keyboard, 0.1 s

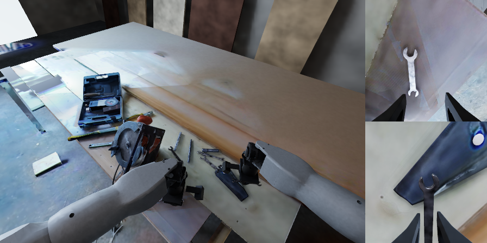R 263 733 377, 1 100 0, 18 0 98, 19. L -33 705 291, 0 100 0, -18 0 -98, 44. Base. Camera 812, 0 70 71, 100 1 0

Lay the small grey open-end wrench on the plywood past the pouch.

R> d14 s7 e1 x19 L> f2 s4 k1 B 0 0 0.1
